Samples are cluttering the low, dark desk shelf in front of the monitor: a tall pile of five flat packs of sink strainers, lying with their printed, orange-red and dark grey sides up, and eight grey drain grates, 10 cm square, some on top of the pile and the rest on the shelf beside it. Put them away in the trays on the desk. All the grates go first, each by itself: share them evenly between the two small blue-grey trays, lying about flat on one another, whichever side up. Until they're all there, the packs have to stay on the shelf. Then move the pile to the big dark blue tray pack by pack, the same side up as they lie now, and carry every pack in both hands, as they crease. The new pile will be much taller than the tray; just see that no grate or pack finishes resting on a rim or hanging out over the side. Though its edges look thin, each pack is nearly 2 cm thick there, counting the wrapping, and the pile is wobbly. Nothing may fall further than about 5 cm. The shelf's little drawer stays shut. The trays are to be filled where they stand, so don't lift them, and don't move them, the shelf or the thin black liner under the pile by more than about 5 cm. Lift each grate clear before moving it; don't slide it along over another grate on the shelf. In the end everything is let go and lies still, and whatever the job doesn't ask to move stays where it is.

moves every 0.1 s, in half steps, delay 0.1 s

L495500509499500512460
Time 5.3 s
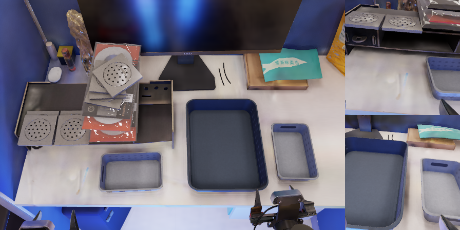C559 R569721326492526596599494510088 L424718309499523597600492503088

L490498521499500522460
L482490532502500534460
L480482538505500543472
L477480540505500547485
L475474539507500547495
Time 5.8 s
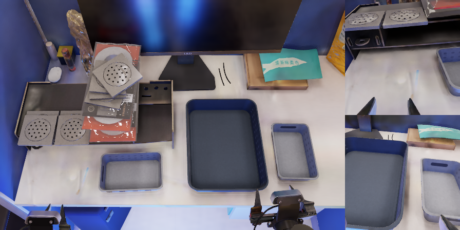C559 R569721326492526596599494510088 L421721316494528596599517501027

L475474541507500547500
L475476541507500547500
L475474541506500549500
L475474539504500549500
L475476539505500547500
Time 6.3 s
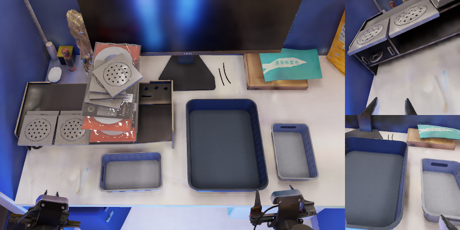C559 R569721326492526596599494510088 L415719325487526596586550498026

L475478539505500547500
L475478539505500547500
L475478539505500547500
L476480537503500547500
L478480538502500549500
